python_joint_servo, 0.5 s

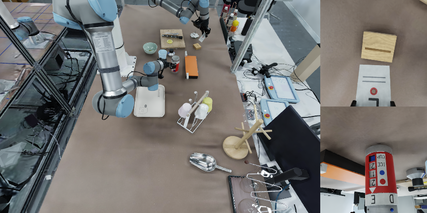R joints 23 -71 87 -3 83 -159, 441 -90 143, 49 76 -43, -84 54 1, 87. L joints -58 -133 -65 -110 -114 100, 756 357 117, 24 8 -97, -54 84 -6, 50. Camera 413 -1138 1000, -3 58 -81, 100 6 0
right.servo_j([0.409, -1.241, 1.527, -0.061, 1.450, -2.777])
right.gripper.move(0.087)
left.servo_j([-1.010, -2.316, -1.128, -1.922, -1.988, 1.748])
left.gripper.move(0.050)

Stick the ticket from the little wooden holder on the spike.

right.gripper.move(0.088)
left.servo_j([-1.060, -2.187, -1.111, -2.226, -2.122, 1.193])
left.gripper.move(0.010)
